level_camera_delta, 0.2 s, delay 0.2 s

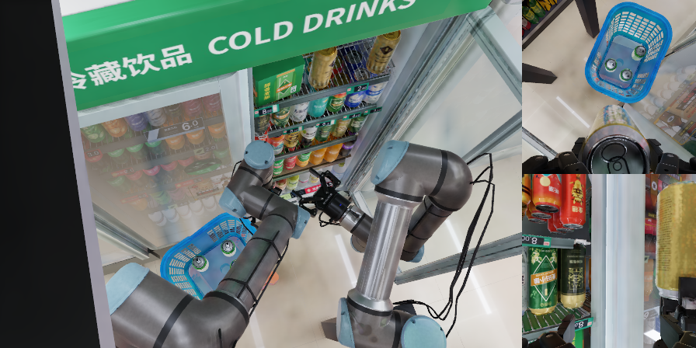R 124 1208 411, -78 0 63, -63 1 -78, 88. L -4 1244 384, 0 100 -1, -85 0 52, 67. Camera 1302, 0 94 34, 100 0 0

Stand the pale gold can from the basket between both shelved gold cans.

R429575442499485500500 L500500500500500500478
